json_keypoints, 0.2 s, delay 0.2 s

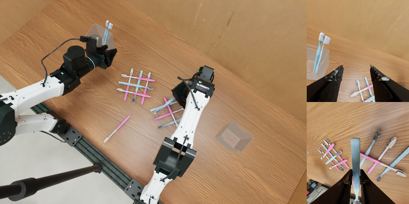R 431 -83 120, -3 38 -92, -21 -90 -37, 11. L 399 261 202, 94 -1 -35, 10 -94 32, 54. Camera 170 -147 946, 21 15 -97, 62 -79 1
{"right": {"points": [435.0, -129.3, 230.6, 434.2, -69.4, 125.5, 427.7, -97.2, 114.2]}, "left": {"points": [286.5, 262.7, 243.6, 402.9, 226.1, 213.8, 395.4, 295.8, 190.5]}}

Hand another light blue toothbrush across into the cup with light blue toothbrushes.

{"right": {"points": [434.2, -136.9, 254.7, 440.0, -71.5, 153.8, 432.4, -87.7, 144.9]}, "left": {"points": [264.1, 209.0, 233.2, 386.0, 182.1, 219.5, 373.8, 246.4, 184.8]}}
